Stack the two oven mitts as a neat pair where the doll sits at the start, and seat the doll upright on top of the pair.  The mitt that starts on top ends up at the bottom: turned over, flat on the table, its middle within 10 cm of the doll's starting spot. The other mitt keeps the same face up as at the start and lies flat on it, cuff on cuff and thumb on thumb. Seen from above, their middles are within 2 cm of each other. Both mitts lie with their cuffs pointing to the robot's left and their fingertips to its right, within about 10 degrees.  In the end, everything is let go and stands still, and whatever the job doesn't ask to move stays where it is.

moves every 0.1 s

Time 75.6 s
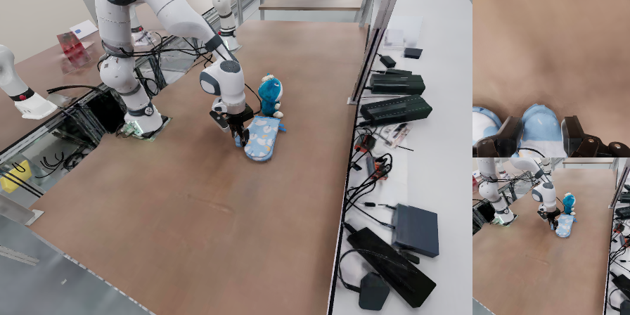C549 R485681423499600503443497582044e411535468

R506503498501499496490
R505504499501499497490
R505504499501499497490
R505504499501499497490
R505504499501499497490
R505504499501499497490
R505504499501499497490
R505503499500498497490
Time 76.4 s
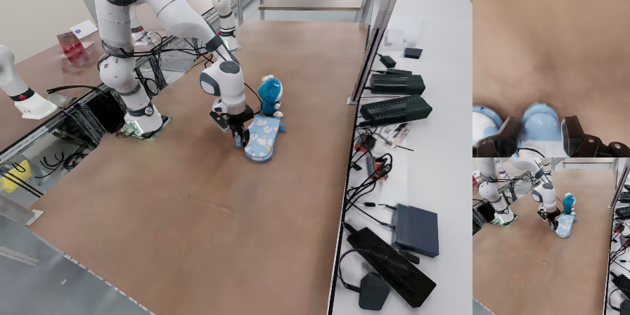C549 R486682423500600504443497582044e411535468

R503502499
R502501499
hold
hold
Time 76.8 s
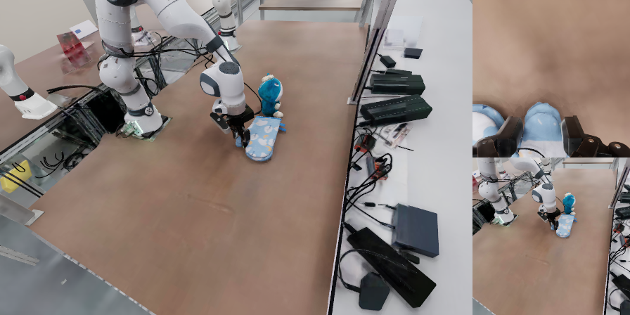C549 R487682422501600503443498582044e412535467

R500500500500500499514
R500500501500500499507
R500500501500500500507
hold
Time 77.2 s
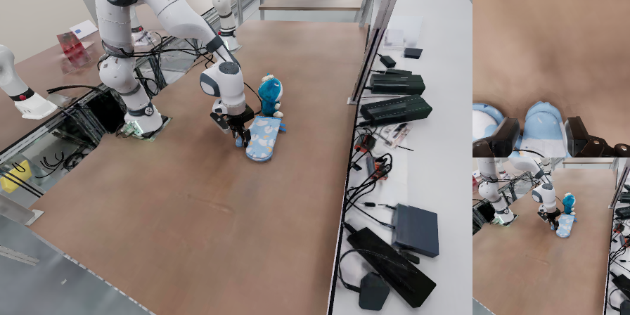C549 R487682422502600503443498582051e412535467

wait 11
R494499497
R490499494
R487484493
R486470492
R491454500500492500500
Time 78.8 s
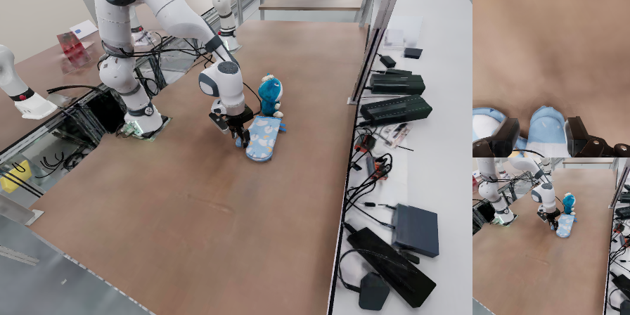C549 R486679419501600502442499581051e410534467

R496443511501486499500
R503441526502475499500
R508444535502466499500
R510449538501459500500
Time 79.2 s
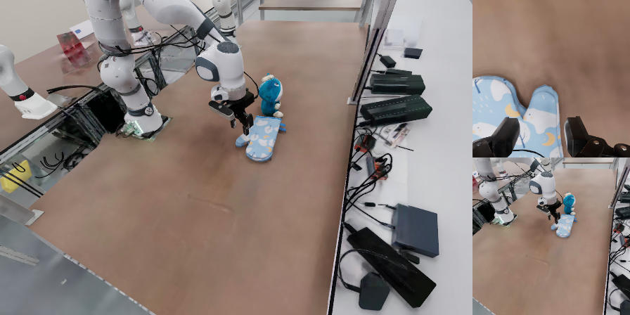C549 R489664425502600503424499565051e401528467

R513453538500457500500
R515455536499455500500
R516456534499455500500
R516456533499455500500
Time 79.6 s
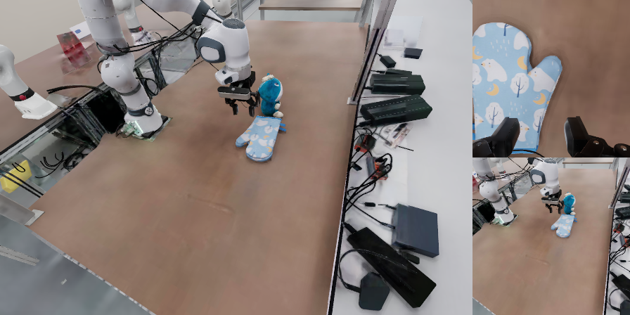C549 R495652437502600504403501525051e395525468

R516455532499455500500
R517455531499455501500
R517455531498454501500
R519459532498454500500
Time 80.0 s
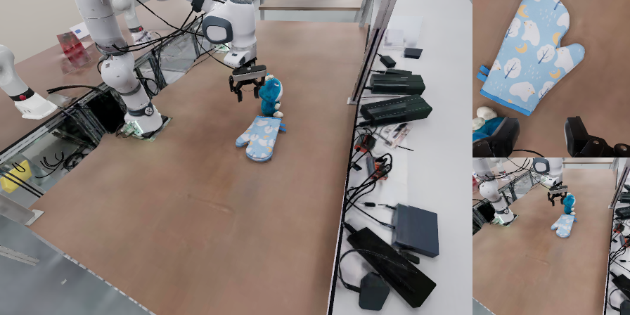C549 R501640447501600504402502479051e393524469

R520463534498455500500
R522471537498455500500
R524477539497455501500
R528485542497454501500
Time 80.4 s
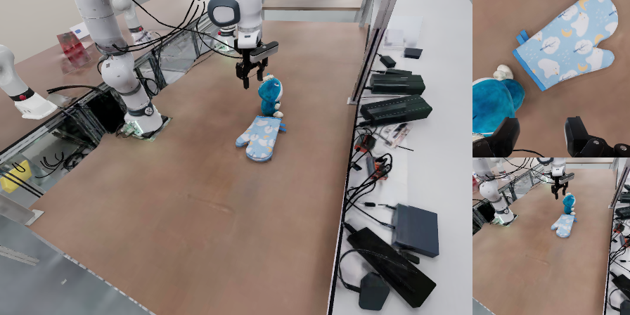C549 R508631461501600504421504438051e393524471

R532493544496454501500
R536500546496455501500
R539505547496455501500
R538506544496458501500
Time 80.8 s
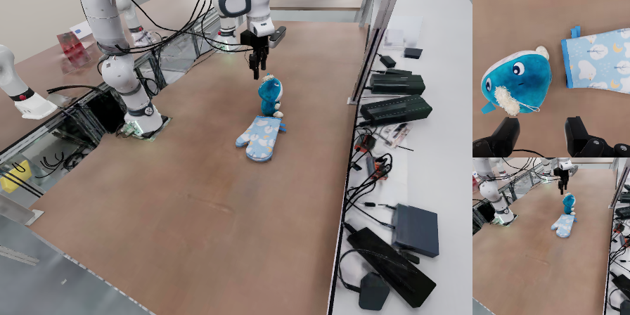C549 R517630477501600504457504410051e400527475

R537506540496461500500
R529505528496470501500
R522503518497478501500
R514501506497487501500
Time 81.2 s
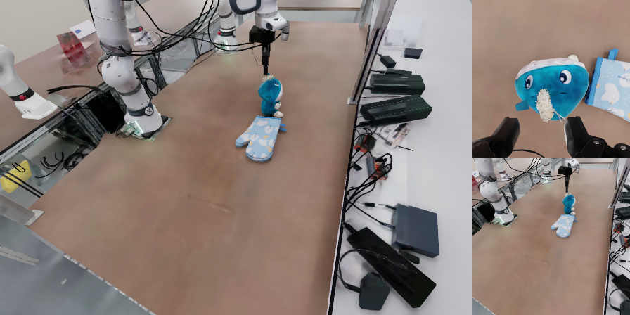C549 R524631488500600503485503401051e407532478

R509499499497493501500
R505499496497496501500
R503499495497498501500
R503499495497499501500
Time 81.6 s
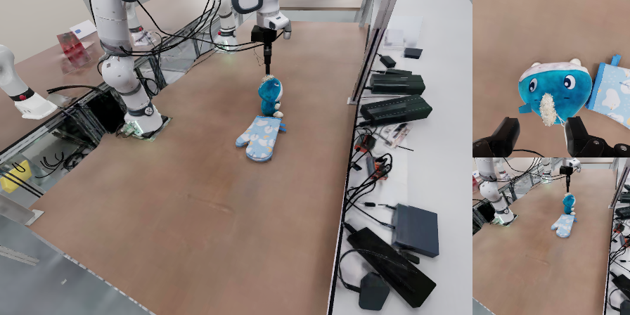C549 R525631488500600502489502401051e408533479

R502500495
R502500496
R502500496
R502500496
R502500496
R502500496
R502500496
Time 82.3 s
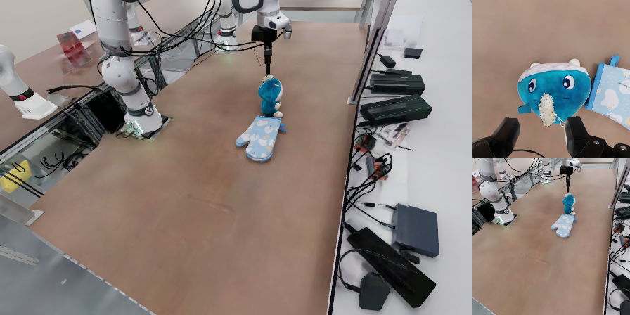C549 R526631488500600502490502401051e408533479

R502500497
R501501498
hold
hold
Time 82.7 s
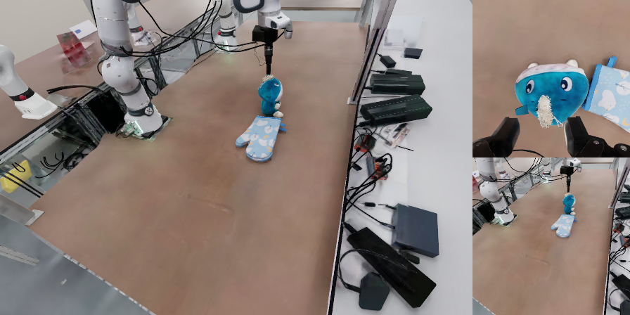C549 R526631487499600500490500400051e409533479

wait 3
R500505500
R500512501
R500522501
R500531501
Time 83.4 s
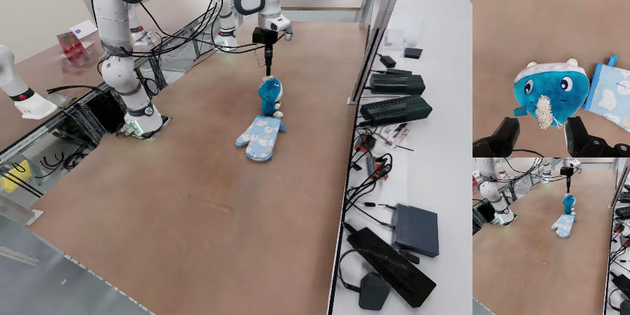C549 R526634487498600500490499400051e410534479

R501531501
R501529501
R501519502
R500510502501501497500
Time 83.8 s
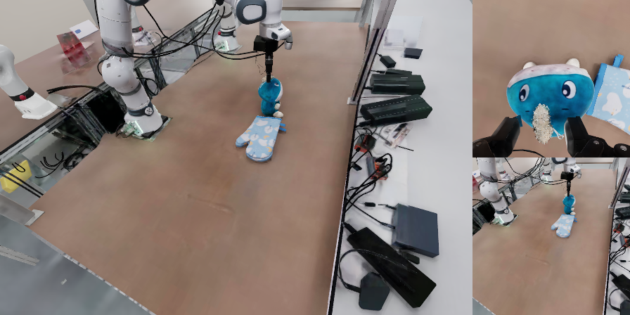C549 R526642487497600499490499400051e413536480

R500504502502501497460
R500501502502501497460
R499501502502501498460
R499501502502501498460
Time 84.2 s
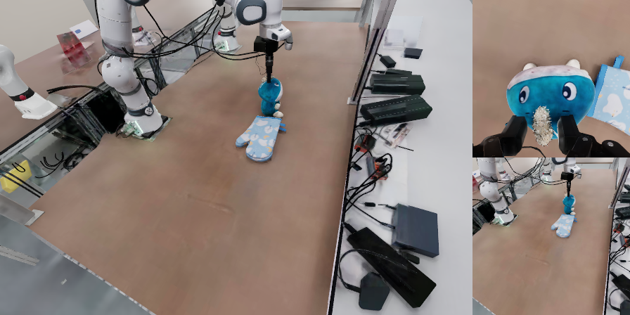C549 R526642487498600499490499400032e413536480

R499501502502501498465
R499501502502501498471
R498501502502501498478
R498501502502501498480
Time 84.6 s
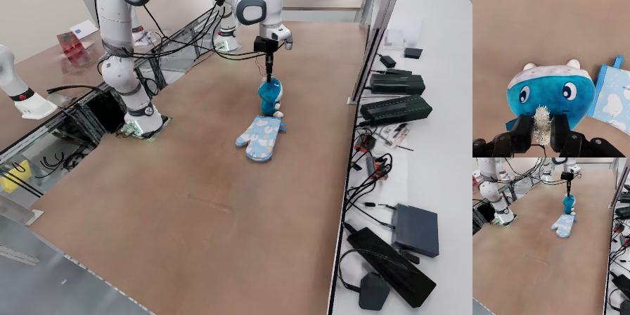C549 R526642487498600499490499400019e413536480

R498502502502501498481
R498502502502501498482
R498502502502501498482
R498502502
R498502502
R498502502
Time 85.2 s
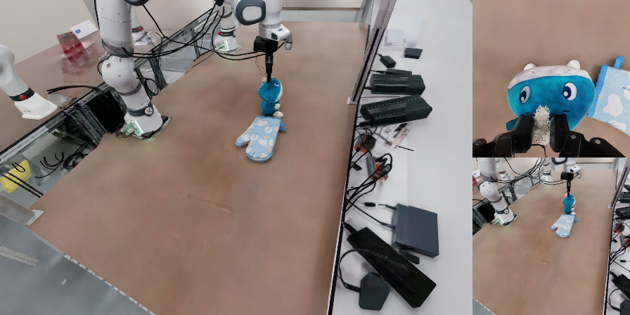C549 R526642487499600499490499400018e412536480

R499502502
R499502502
R499502502
R499502502
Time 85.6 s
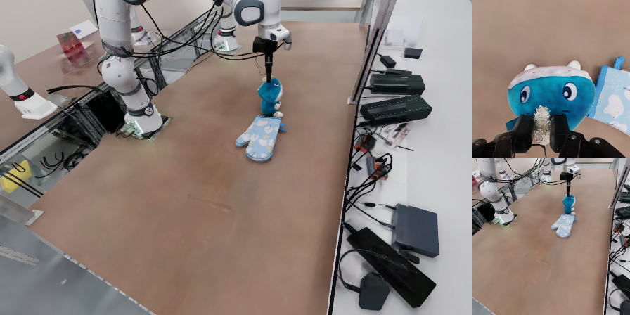C549 R526642487500600500490500401018e411535479

R499502502
R499502502
R499501502
R499501502
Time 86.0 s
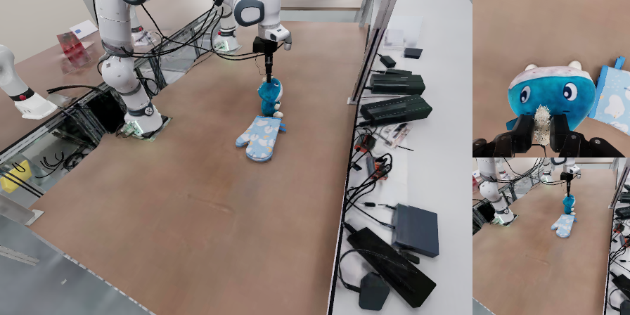C549 R526642487500600500489501401018e411535479

R498501502
R498501502
R498501502
R498501502
R498501502
R498501502
R498496501
R498490500
R497475497
R497460495
R496448489
R496440483
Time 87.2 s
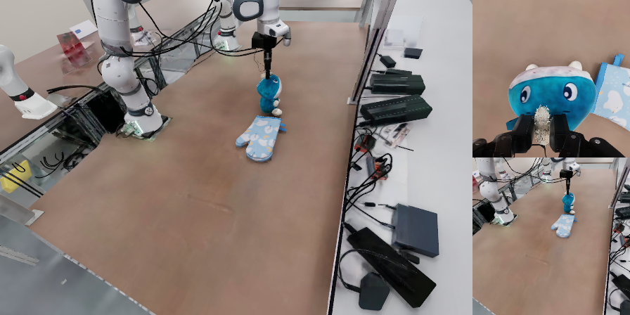C549 R525636487500600502489502401017e409533478

R492449465
R488463448
R484477432497498500490
R479487423497497501490
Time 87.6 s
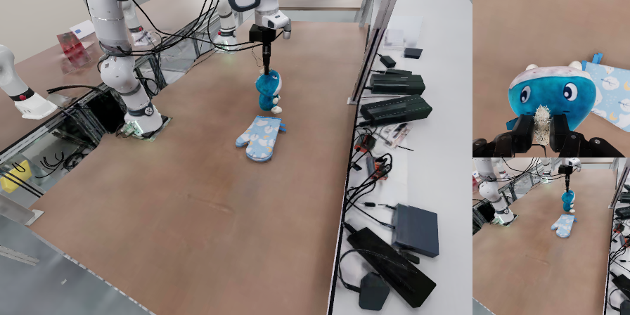C549 R523627475500600503487503401017e404530474

R475490421497497501490
R475490422497497500490
R475489423497497500490
R476488424497496499490
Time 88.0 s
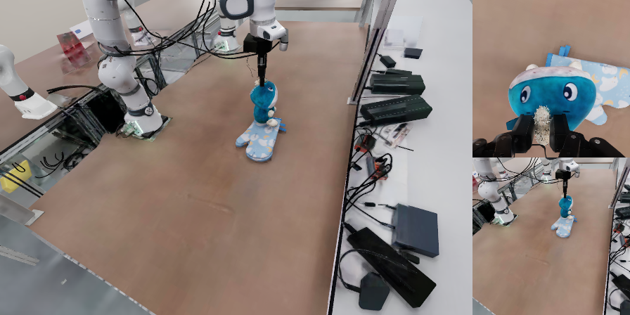C549 R515627453498600503487503401017e401528469

R479490428497496499490
R481492432497496498490
R487500450497497498490
R493507467497497498490
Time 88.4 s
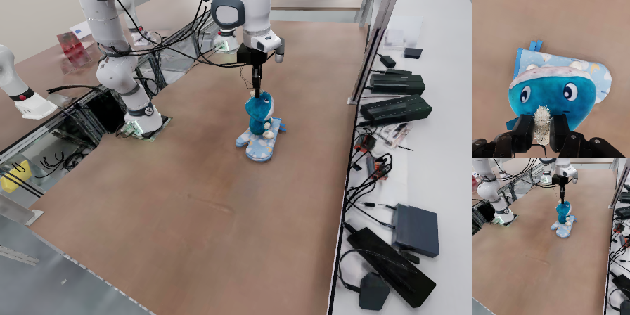C549 R510629436499600503487502401017e398527466

R498507483497496499490
R501505491497496499490
R503501492497496499490
R503501491498497499490
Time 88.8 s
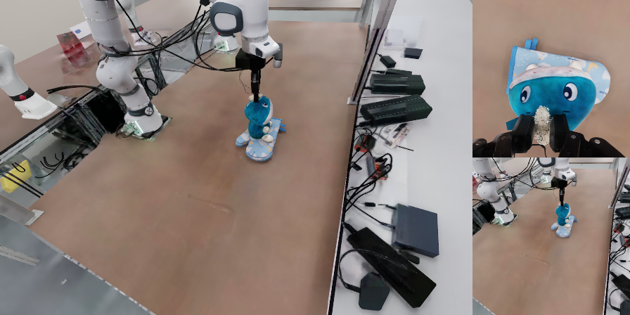C549 R509632435499600502487502401017e398527465

R503501491498497499490
R503500491498497499490
R503500491498497499490
R503500492498497499490
R503499492498497499490
R503499492498497499490
R503499492498497499490
R503499492498497499490
R503499492498497499490
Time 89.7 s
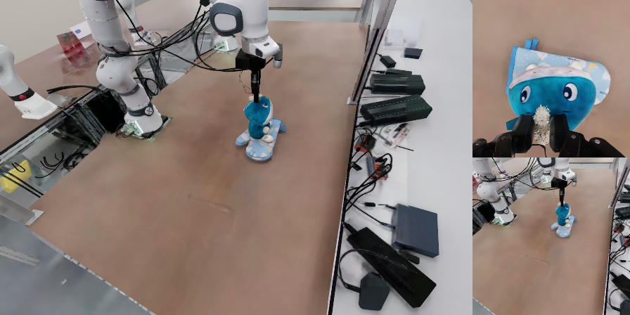C549 R509632435499600502488502401017e398527465

R503499492498497499490
R503500492498498500490
R503500493
R502500494
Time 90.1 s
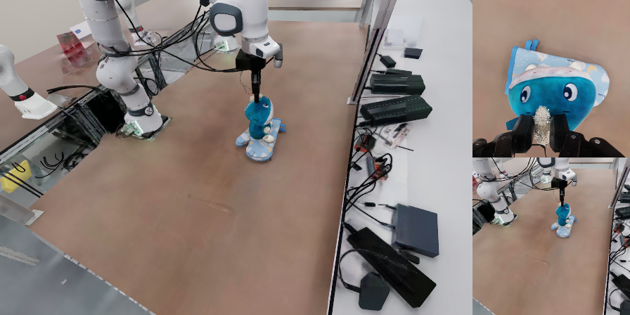C549 R509632434500600502490502401017e398527465

R502500494
R502500494
R502500494
R502500495
R502500495
R502500496
R502500496
R502500496
R502500496
R502500496
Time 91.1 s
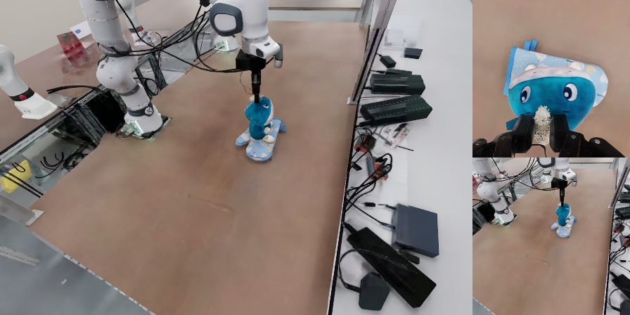C549 R509632433500600501490501400017e398527465

R502500497
R501500498
hold
hold
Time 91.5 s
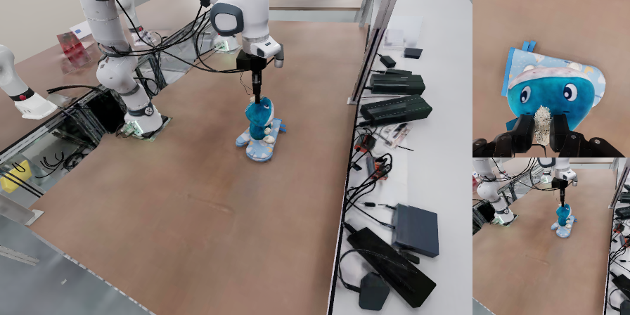C549 R510632433500600500490500400017e399527465

hold
R499500500500501500534
R499500501500501500534
R499500501500501500533
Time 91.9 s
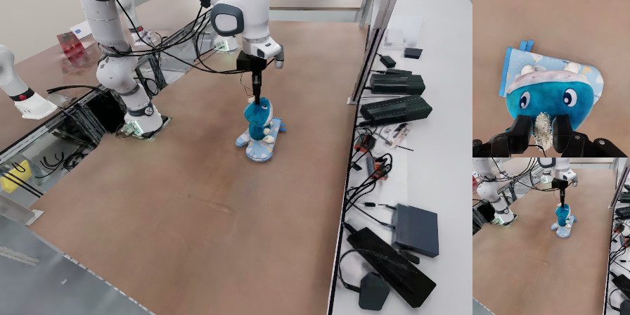C549 R509633431499600500490499400027e399527465

R500498504501501500527
R501495506501501499520
R501493507501501499514
R501493507501501499508
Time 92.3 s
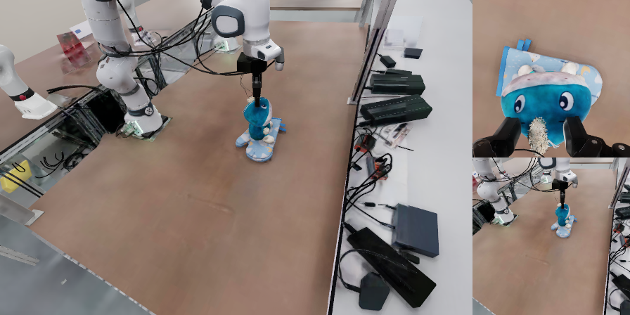C549 R509633431498600499491499400050e400528465

R501493508
R500493508
R500493508
R500493508
R500493508
R500493508
R500494508
